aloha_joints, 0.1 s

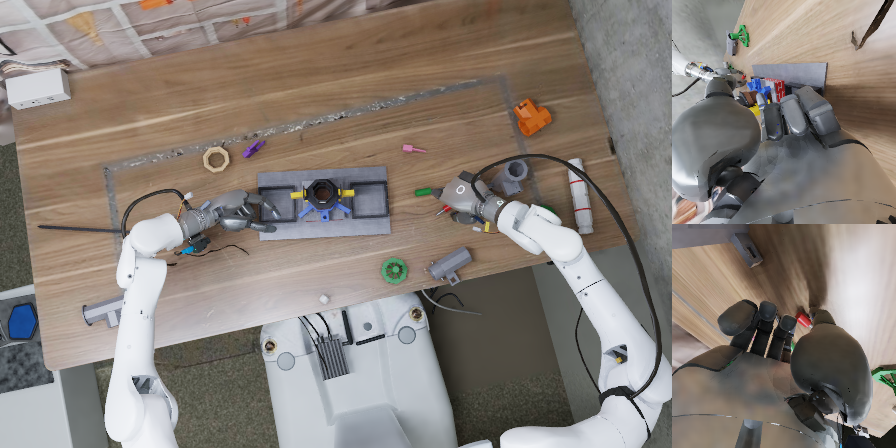R joints -49 -66 -23 -95 -45 28 20, 499 -308 13, 4 -9 -100, -94 -34 0, 30, tips -49 -139 239, -47 -180 239, -11 -127 172, 11 -127 167, 23 -134 139. L joints 17 42 44 -66 -24 3 -57, 524 114 124, -63 -69 -36, 67 -25 -70, 36, tips -74 142 220, -73 189 222, -32 148 127, -13 151 125, 2 166 111. Camera 290 20 1384, 16 -3 -99, -21 -98 0
[0.302, 0.735, 0.767, -1.159, -0.414, 0.050, -0.987, 0.38, -0.074, 0.142, 0.220, -0.073, 0.189, 0.222, -0.032, 0.148, 0.127, -0.013, 0.151, 0.125, 0.002, 0.166, 0.111, -0.858, -1.151, -0.398, -1.654, -0.788, 0.486, 0.354, 0.31, -0.049, -0.139, 0.239, -0.047, -0.180, 0.239, -0.011, -0.127, 0.172, 0.011, -0.127, 0.167, 0.023, -0.134, 0.139]

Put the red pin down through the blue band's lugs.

[0.302, 0.735, 0.767, -1.159, -0.414, 0.050, -0.987, 0.40, -0.074, 0.142, 0.220, -0.073, 0.188, 0.222, -0.032, 0.148, 0.127, -0.013, 0.151, 0.125, 0.002, 0.166, 0.111, -0.857, -1.151, -0.399, -1.654, -0.788, 0.486, 0.353, 0.00, -0.043, -0.148, 0.236, -0.043, -0.169, 0.235, -0.011, -0.127, 0.172, 0.011, -0.127, 0.167, 0.023, -0.134, 0.139]
